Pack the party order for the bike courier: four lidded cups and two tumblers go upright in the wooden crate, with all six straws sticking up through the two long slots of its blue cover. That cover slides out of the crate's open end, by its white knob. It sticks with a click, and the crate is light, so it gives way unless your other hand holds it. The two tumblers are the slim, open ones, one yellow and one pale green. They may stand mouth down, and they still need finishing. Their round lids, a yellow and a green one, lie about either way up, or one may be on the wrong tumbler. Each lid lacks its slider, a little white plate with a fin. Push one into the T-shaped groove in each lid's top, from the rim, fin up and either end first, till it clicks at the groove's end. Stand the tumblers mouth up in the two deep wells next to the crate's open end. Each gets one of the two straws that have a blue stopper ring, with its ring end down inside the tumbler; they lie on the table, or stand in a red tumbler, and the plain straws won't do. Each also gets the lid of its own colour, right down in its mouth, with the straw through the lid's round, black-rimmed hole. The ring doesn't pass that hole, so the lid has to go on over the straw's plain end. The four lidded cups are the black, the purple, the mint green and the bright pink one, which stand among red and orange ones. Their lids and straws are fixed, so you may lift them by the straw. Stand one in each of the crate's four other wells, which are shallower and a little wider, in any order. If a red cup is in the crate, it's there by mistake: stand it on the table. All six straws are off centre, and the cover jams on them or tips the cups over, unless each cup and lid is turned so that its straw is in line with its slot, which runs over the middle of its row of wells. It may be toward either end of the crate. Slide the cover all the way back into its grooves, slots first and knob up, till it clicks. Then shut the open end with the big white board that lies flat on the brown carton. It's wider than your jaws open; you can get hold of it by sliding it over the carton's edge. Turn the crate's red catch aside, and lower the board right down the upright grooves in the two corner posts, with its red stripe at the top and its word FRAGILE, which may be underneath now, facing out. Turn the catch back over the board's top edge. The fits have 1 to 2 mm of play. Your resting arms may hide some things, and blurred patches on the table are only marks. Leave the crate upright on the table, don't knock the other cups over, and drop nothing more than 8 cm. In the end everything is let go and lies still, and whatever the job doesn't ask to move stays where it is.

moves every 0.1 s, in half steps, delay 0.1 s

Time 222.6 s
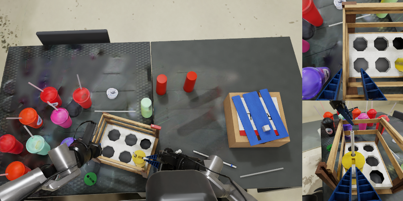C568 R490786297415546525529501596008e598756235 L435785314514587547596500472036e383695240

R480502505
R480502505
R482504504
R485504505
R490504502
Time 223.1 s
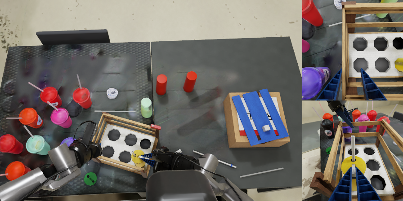C568 R485786299414545525529501596008e594758237 L435785314514587547596500472036e383695240

R498504501
R500504500
R502504499
R502504499
R502504499
R502504499
R502504499
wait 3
R500502500499500498517 L493494503500500500539
R500502500500500500517 L485488505500500500539
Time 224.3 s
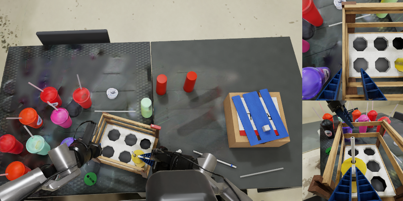C568 R485786299414545525528501596008e593758237 L435785314514587547596500472036e383695240

R498498501501500502513 L488466508503500501526
R498496501 L496448506503502501508
R507488497 L523450525501506502500
R515478495 L539460541499506503500
R530462493499500503500 L572472568502510499500
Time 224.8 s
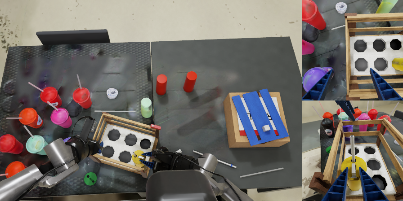C568 R485786298415546524528502596023e594758237 L434778316514587546595501470075e384689240

R540450492498502505500 L589482584504512498500
R545442492491504522500 L601492587502514495500e548610601
R546440489483506539500 L599498588503514496500e563588601
R554446492478510546500 L601506587503512496500
R555444489475510550500 L602512584501514497500
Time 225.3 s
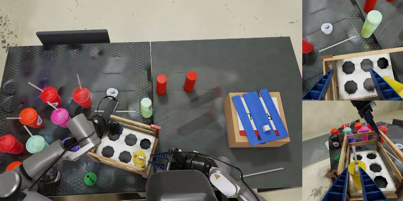C568 R495772294407529522527517595023e605750230 L458775337520587545592499460075e395715264

R558442488474512552500e479506408 L600522579500512500500
R558442488475512554500e457516405 L596530576501512502500
R559444490477512555500 L584534560501512502500
R561446489479512554500 L569530551500508500500
R552454488480512547500 L545520534
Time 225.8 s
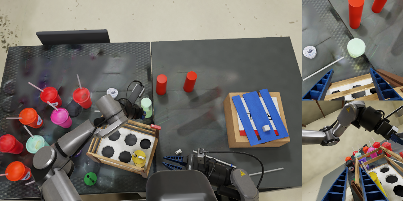C568 R509757290404487526517548586023e600751212 L482782355525587543587499450075e415723282

R546462489483510539500 L528510522503502501500
R532472493491506527500 L512506512
R519484498494504516500 L504502505
R509490500497502508500
R504494503
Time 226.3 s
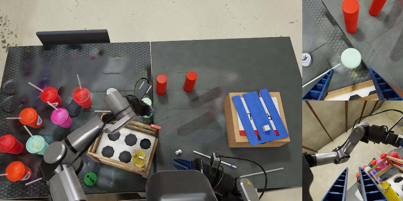C568 R518750287412466533507560579023e594751203 L487784359526587543586500449075e422725286

R502496504
R501496502
R501496502
R501494502
R501494502
R501494502
R501494502
R501494502
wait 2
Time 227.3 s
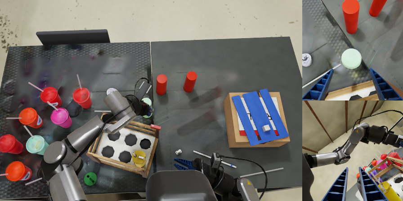C568 R518749287412466534507561579023e593751203 L487784359526587543586500448075e422725286

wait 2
L503510505
L505518511
L510530513
L513538518
L512540516
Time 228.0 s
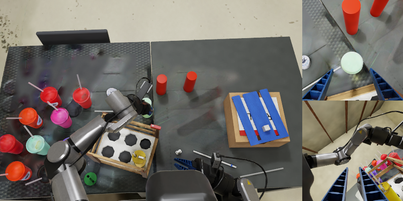C568 R518749287412466534507561579023e593751203 L488789362526586543586500448075e425726286

L512536516
L510530513
L509524509
L503512505
hold
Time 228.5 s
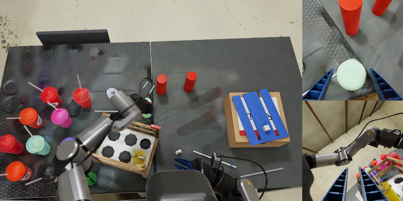C568 R518749287412466534507561579023e593751203 L490796365526586543586500448075e431729287

hold
hold
R500500500500500500540 L502500499500500500460
R500500500500500500540 L502500499500500500460
R500500500500500500538 L502500499499500498460
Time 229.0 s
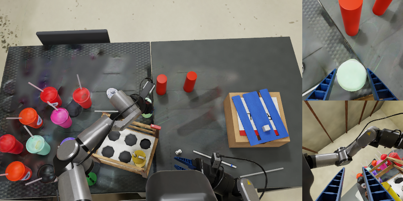C568 R518749287412466534507561579047e593751203 L490797366526587543586500448057e431729287

R500500500500500500519 L502500499499500498460
R500500500500500500508 L500500500500500500460
L500500500500500500460
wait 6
L500488500
L500474500
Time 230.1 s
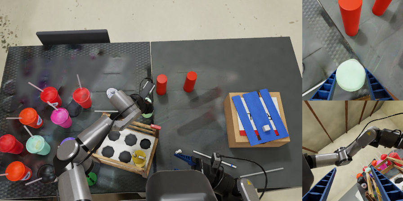C568 R518749287412466534507561579075e593751203 L491796365526587543586500448052e430728287

L500444500500502496490
L502422499501502493490
L499408489503510474490
L501404473504518454490
L486404458503516445490
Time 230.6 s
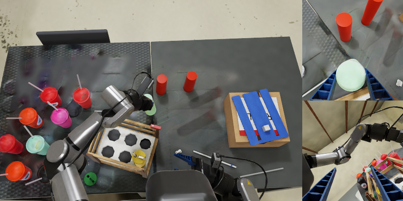C568 R518749287412466534507561579075e593751203 L492779363541581541581488442052e423725285

L489402443503516441490e424534430
L491402434505516440490e438546421
L490406427505514440490
L487416413505514440490
L485428403503516441490
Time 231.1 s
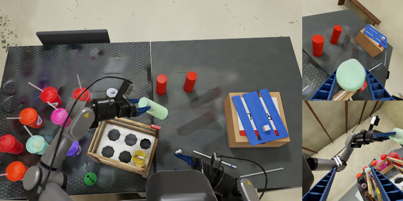C568 R518749287412466534507561579075e593751203 L491753346583545533553454429052e406734267

L482452387502516444490
L482468374502516444490
L479486368499516447490
L481490372501516451490
L484494392501514460490
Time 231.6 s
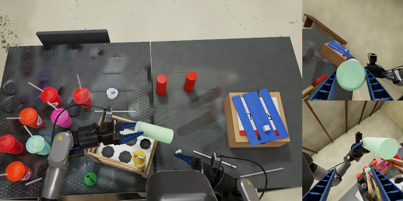C568 R518749287412466534507561579075e593751203 L487741315598496518512440421052e407750241

L486496411500510467490
L491498440499506479490
L495500462498504487490
L499498483501502493490
L500498496e490492498
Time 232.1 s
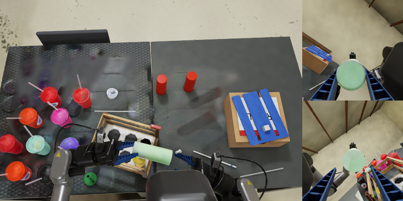C568 R518749287412466534507561579075e593751203 L485741298596475511493439421052e412756227

Le487490500
hold
hold
hold
R493496503501502502500
R486492507
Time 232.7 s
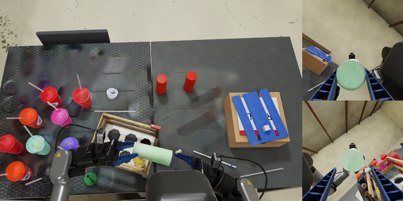C568 R518749288413465534507561579075e593752203 L485740297596474511492440421052e411756227

R474486510501502502500
R467480514503502501500
R466480512
R468482511
R471486509
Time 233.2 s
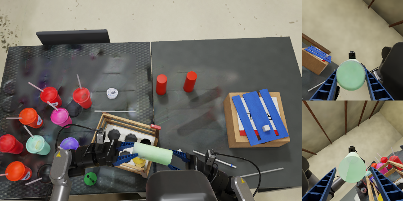C568 R512746291414465536508560579075e591753204 L485740297596474511492440421052e411756227

R477488507
R486494502
R493498499
hold
hold
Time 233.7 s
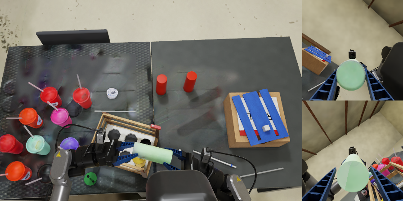C568 R508744292414464536508560579075e590755206 L485740297596474511492440421052e411756227

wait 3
R500500500500500500460
R500500500500500500460
R500500500500500500460
R501500502500500500460
R501500502500500500460
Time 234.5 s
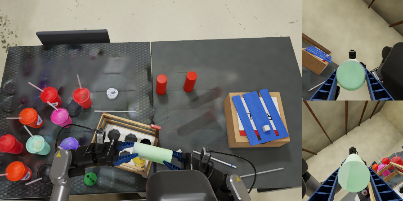C568 R508744292414464535508560580056e590755206 L485740297596474511493440421052e411756227

R500500500500500500460
hold
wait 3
L499500498500500500524
L499500498500500500524
L500502500500500500520
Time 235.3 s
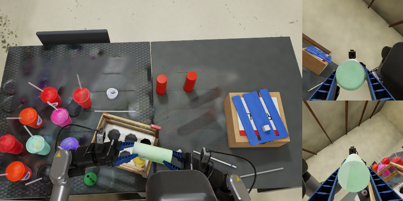C568 R508744292414464535508560580056e590755206 L485740297596474511492440421063e411756227

L499502503498500501505
hold
L499502503
L499502503
L499502503
L499502503
L487506502
L476508500
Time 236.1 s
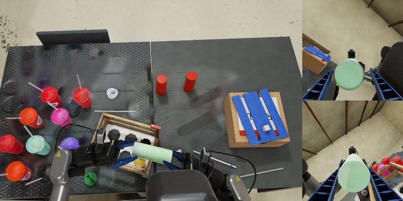C568 R508744292414464535508560580056e590755206 L485740297596474510492439421075e410755227

R496506506496502497490 L453514498
R491512513492504493490 L437518497e464472495
R480524527483508484490 L435520493506490513500e449456478
R470534539477510475490 L443522487512486525500
R461546549473510466490 L442516477519480535500
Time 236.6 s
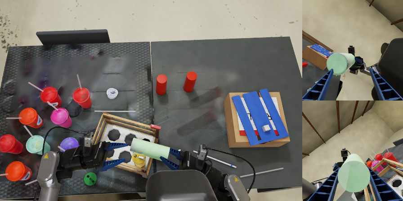C568 R505748297413476543518567572056e593753210 L472744295597479513498442419075e404748223

R454558557468512460490 L441514468523474544500
R454560553469512457490 L438514459525474548500e465414395
R456566552468510451490e586340825 L436514453526474550500e482412389
R474582557462514438490e517336806 L437514448523474549500
R492602562459518422490e461346767 L436512449526474550500
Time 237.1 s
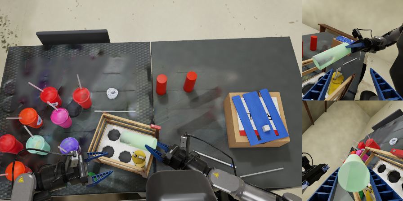C568 R493757307414506551537577553056e613742242 L458746287595509530532465412075e397733202

R503598552456518412490e420356728 L443510454522478542500
R505582538457516410490e390368696 L451508461518480538500
R507560519460516411490e365378668 L466504474512486525500e537462443
R508544507461514412490e346386642 L477502484508490516500e523468465
R511528504465514417490e338400610 L489502492503496507500
